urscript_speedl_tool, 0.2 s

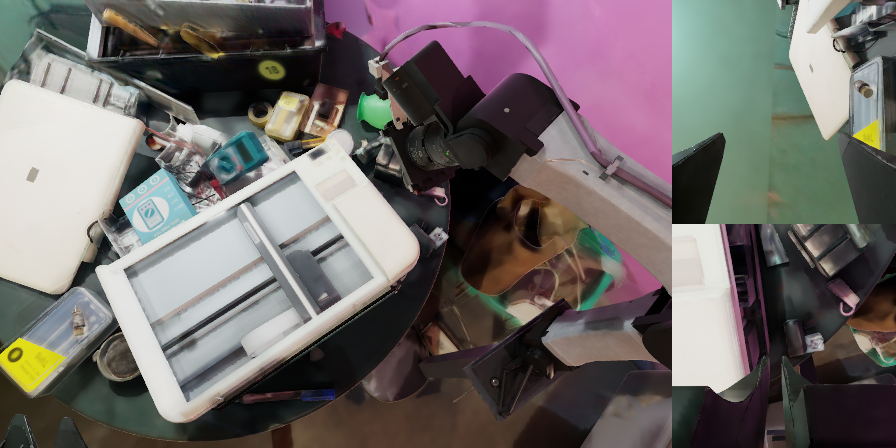R 113 577 277, -22 90 37, 88 2 48, 9. L -344 574 -59, 7 12 99, 4 99 -12, 86. Camera 764, 1 94 33, 100 -1 0

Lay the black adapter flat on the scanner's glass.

speedl(in_tool([-0.043, 0.069, 0.045, -0.08, -0.17, 1.27]), a=5) # right
rq_move(182) # right
speedl(in_tool([0.000, 0.000, 0.000, 0.00, 0.00, 0.00]), a=5) # left
rq_move(0) # left
